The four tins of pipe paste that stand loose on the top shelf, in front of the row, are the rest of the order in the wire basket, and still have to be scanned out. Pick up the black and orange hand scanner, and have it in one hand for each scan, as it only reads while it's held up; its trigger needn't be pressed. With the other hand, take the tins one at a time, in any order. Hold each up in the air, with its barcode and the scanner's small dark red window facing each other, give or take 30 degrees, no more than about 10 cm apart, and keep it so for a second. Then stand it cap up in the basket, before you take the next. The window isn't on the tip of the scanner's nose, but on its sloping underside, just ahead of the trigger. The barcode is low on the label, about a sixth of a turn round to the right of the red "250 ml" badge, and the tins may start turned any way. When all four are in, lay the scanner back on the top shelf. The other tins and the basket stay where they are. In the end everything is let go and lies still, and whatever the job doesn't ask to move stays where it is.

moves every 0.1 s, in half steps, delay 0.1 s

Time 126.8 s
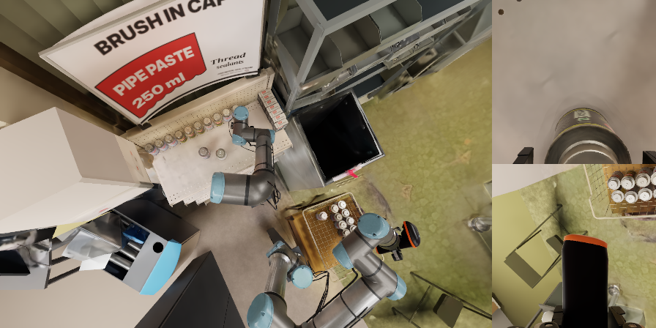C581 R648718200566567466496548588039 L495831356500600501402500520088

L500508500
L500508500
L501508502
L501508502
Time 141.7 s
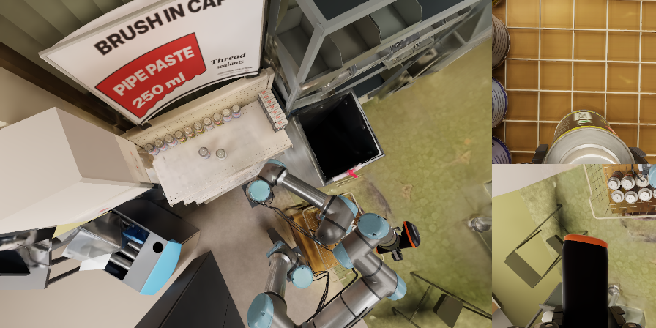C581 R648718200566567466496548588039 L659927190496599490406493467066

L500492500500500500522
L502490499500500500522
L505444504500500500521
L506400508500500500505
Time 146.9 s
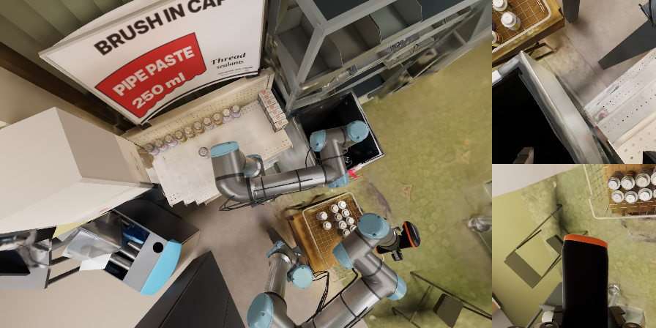C581 R648718200566567466496548588039 L599760307498600498402498522088

L434424601502514499500
L434422604502516499500
L432420608502516499500
L423412619502518499500
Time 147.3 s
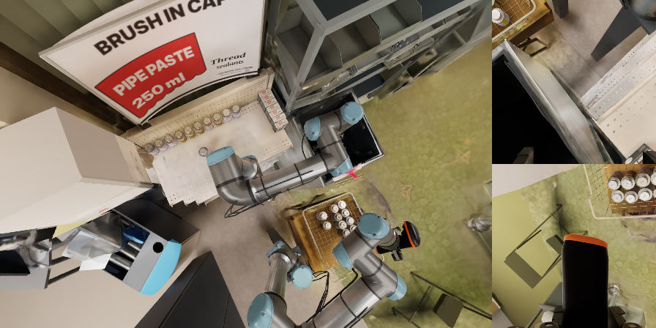C581 R648718200566567466496548588039 L590750321498600499404499528088

L418404630502518499500
L434424601502514499500
L432422605502514499500
L429420607502516499500
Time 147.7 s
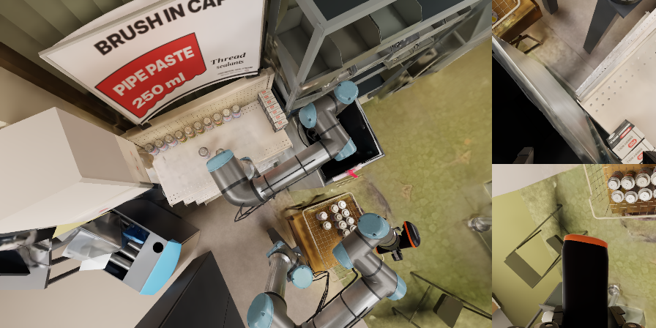C581 R648718200566567466496548588039 L582739335499600499406499535088

L423412619502518499500
L438430596502514499500
L454450567502510499500
L473470539
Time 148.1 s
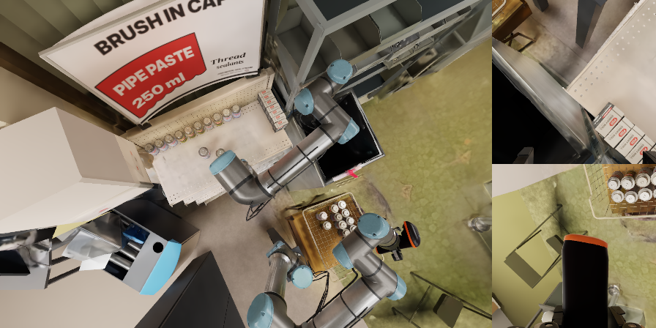C581 R648718200566567466496548588039 L574730347499600500409499541088

L487486519
L494492509
L496496505
hold
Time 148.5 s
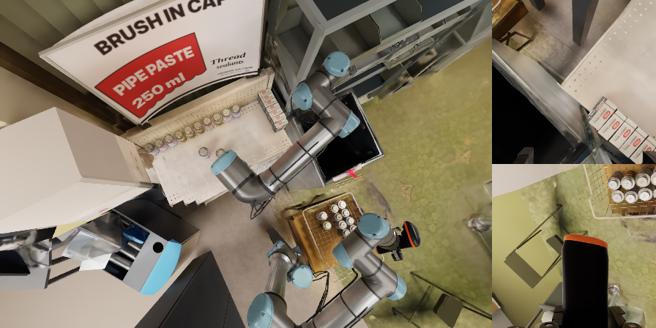C581 R648718200566567466496548588039 L571727351500600501409500542088

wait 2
L498504501
L486514508499500498500
L468528520498502497500
L444546535498504497500
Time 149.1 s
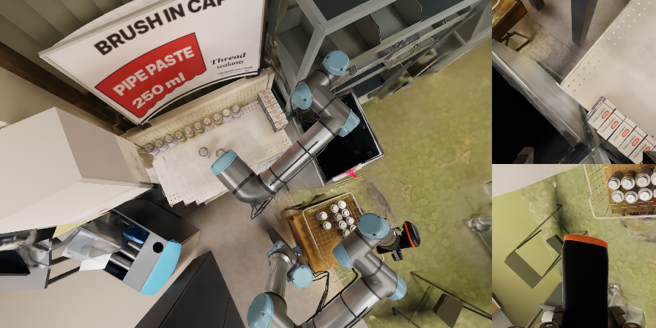C581 R648718200566567466496548588039 L570728352500600500410500543088

L416564548497506495500
L389582557497508492500
L359600561499510491500
L332616561499510488500
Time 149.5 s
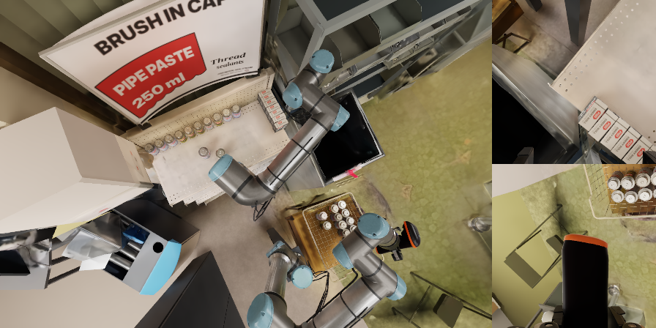C581 R648718200566567466496548588039 L561735357502600499411502545088

L307632554501512487500
L284644541502512486500
L329614526502510489500
L318620509505510489500
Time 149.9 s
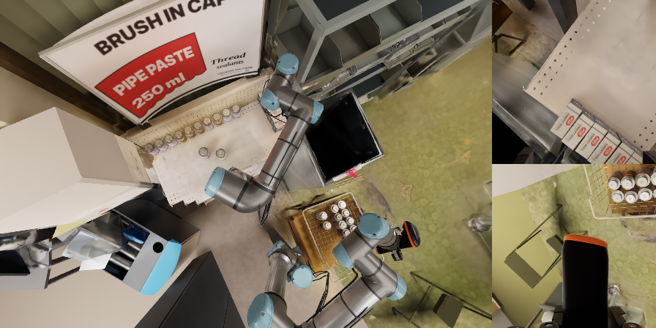C581 R648718200566567466496548588039 L539750364506600499413506549088

L304630490506512488500
L280646470511512487500
L323618469509510491500
L316626449510510490500
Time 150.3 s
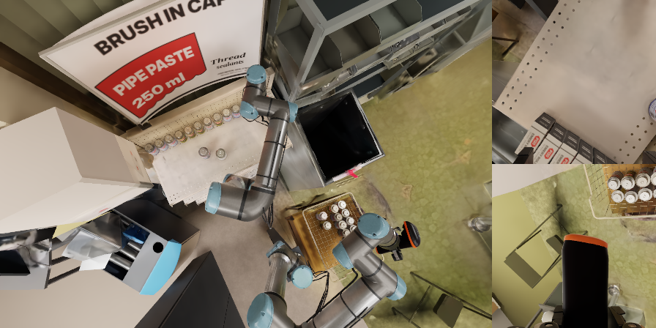C581 R648718200566567466496548588039 L516765364511599500416509553088

L314632429513512491500
L304644404516512491500
L346614418513510494500
L350618400515510494500
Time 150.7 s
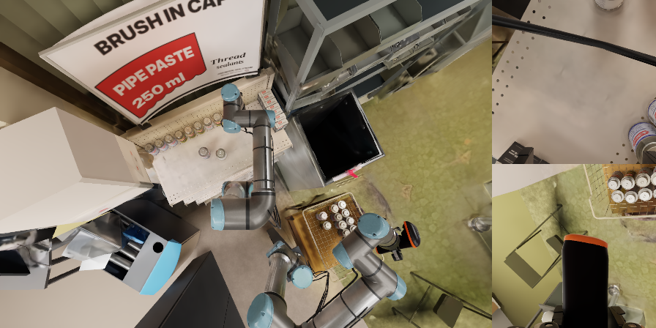C581 R648718200566567466496548588039 L493781357515599505419510557088

L360618386517510496500
L363622369518510497500
L374624357519510499500
L390616355518510502500
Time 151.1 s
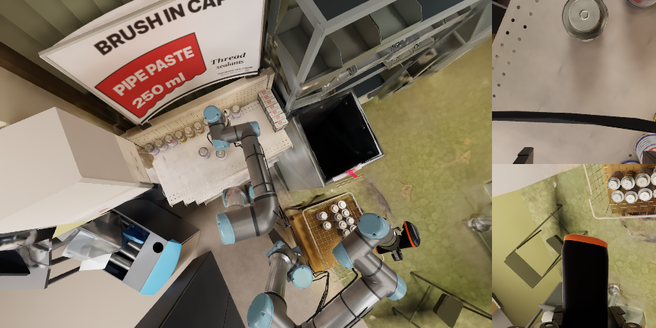C581 R648718200566567466496548588039 L475795344517598510421508561088

L411604362517510503500
L432588377514508502500
L450572398511506502500
L467552426508504501500
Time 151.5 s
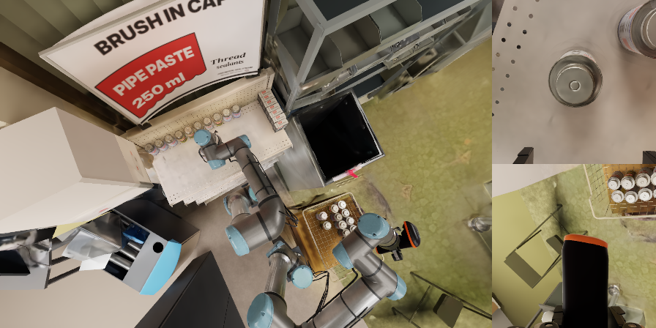C581 R648718200566567466496548588039 L463808328517597516424503565088

L481532452506502501500
L490518473
L497510485
L500506493
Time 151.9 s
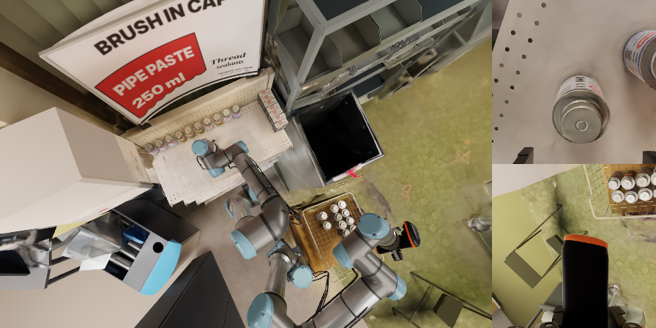C581 R648718200566567466496548588039 L460812321517597519425501566088

L500502497
hold
hold
hold
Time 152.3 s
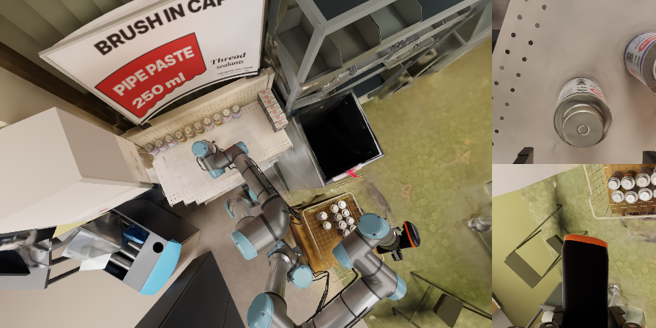C581 R648718200566567466496548588039 L460813320517597519425500566088

hold
L500512500497500502500
L500524500495500506500
L499536498490500510500
L499544496486500512500
L499548496485500513500
L499548496485500513500
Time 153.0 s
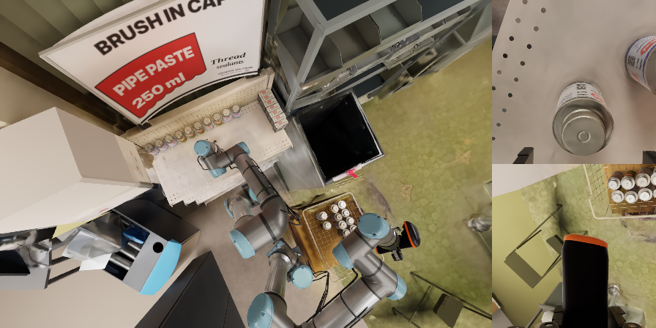C581 R648718200566567466496548588039 L460816320514598516425500566088

L498540497488500511500
L498538497490500510500
L498536497489500508500
L499536498489500508500
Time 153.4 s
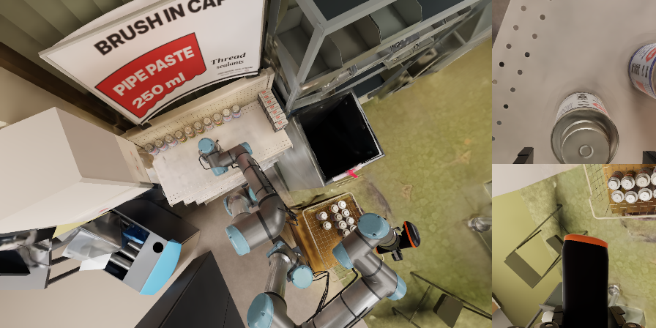C581 R648718200566567466496548588039 L460822319509599511425500566088

L499534498489500508500
L499532498491500509500
L499528498491500509500
L500526497493500507500
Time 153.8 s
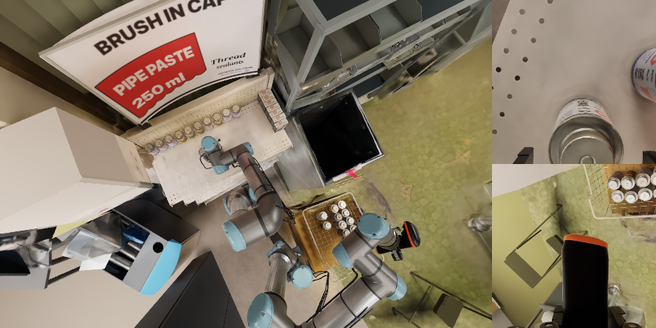C581 R648718200566567466496548588039 L459826319506600506425500566088

L500524497492500506500
L500522497492500506500
L499520498493500505500
L499518498493500505500
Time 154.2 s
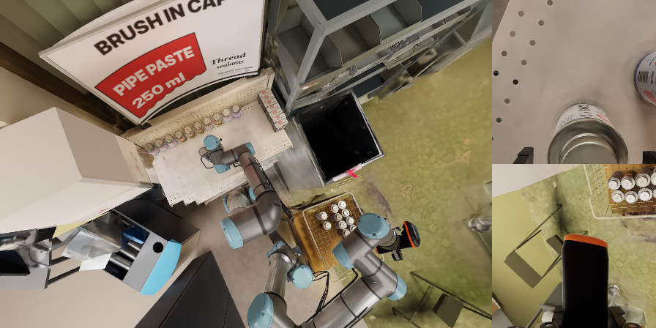C581 R648718200566567466496548588039 L459828319503600503425500566088

L499516498495500503500
L499514498
L499512498495500503500
L499510498
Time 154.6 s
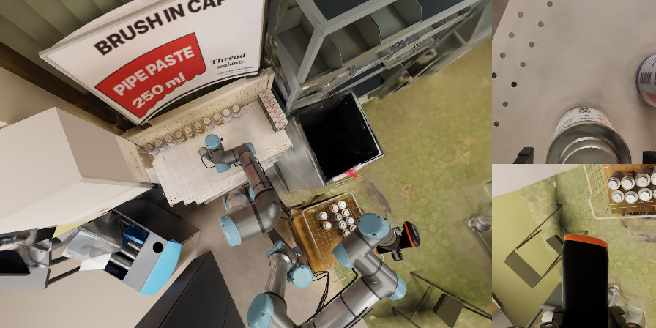C581 R648718200566567466496548588039 L459830319501600501425500566088

L499510498
L499510498
L500510500
L500510500
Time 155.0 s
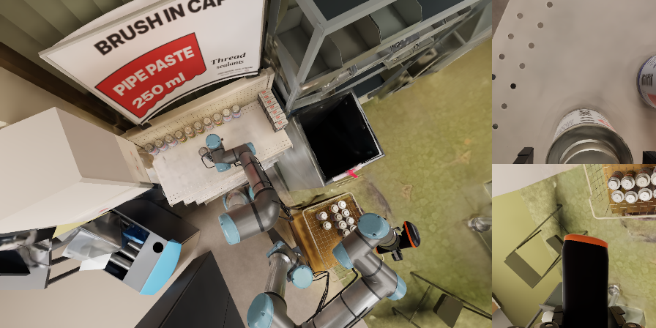C581 R648718200566567466496548588039 L459831319500600500425500566088

L500508500
L500508500
L500508500
L500508500
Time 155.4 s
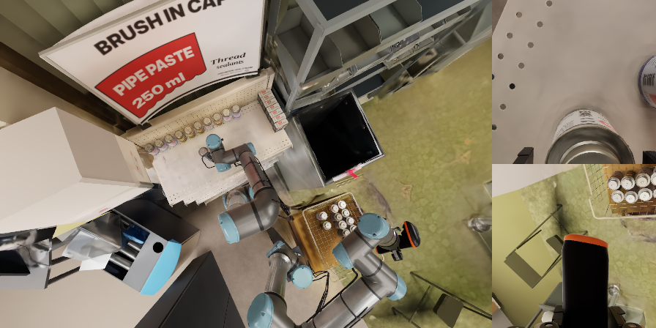C581 R648718200566567466496548588039 L459832319500600500425500566088

L500506500500500500460
L500504500500500500460
L500502500500500500460
hold
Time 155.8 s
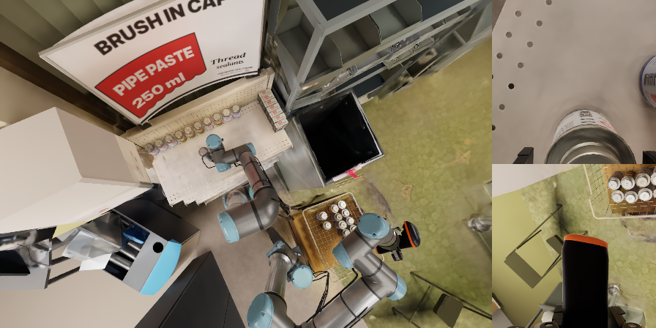C581 R648718200566567466496548588039 L459833319500600500425500566082

L500500500500500500460
L499492498500500500460
L499492498500500500460
L499492498500500500460
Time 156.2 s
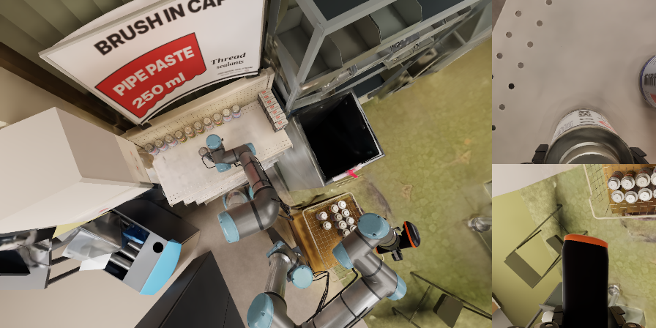C581 R648718200566567466496548588039 L459833318500600500425500566066

L498494501
L498496501
hold
L498452501
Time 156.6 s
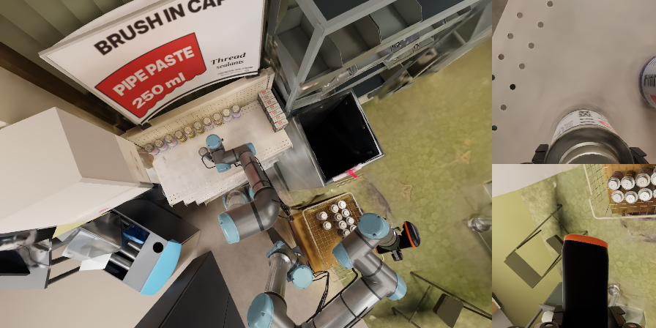C581 R648718200566567466496548588039 L459832318500600500425500566066

L500406500
L501364502500496500490
L503338500500494500490
L521328505500488500490
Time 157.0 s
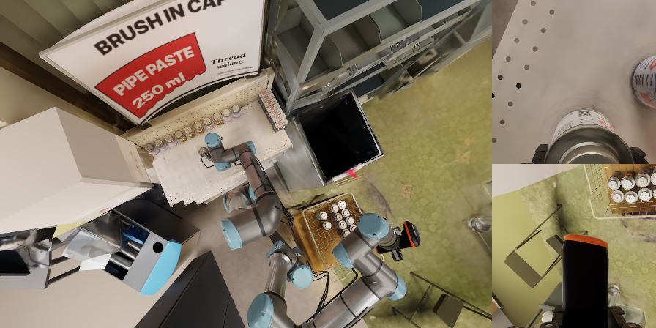C581 R648718200566567466496548588039 L459823319500600500425500566066

L537326508500484500490
L570340516500482500490
L598354524500480500490
L621372532500478500490
